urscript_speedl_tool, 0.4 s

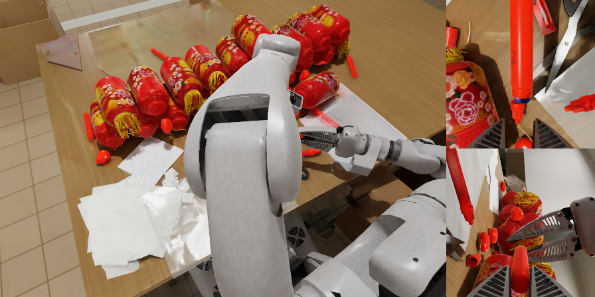R 229 633 508, -96 5 28, -3 -100 8, 20. L 96 645 546, -3 96 26, -24 25 -94, 28. Camera 749, 0 81 58, 100 0 0

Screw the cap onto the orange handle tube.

speedl(in_tool([0.000, 0.000, 0.000, 0.00, 0.00, 0.00]), a=5) # right
rq_move(255) # right
speedl(in_tool([-0.014, 0.002, 0.035, 0.03, 0.08, -0.02]), a=5) # left
rq_move(191) # left
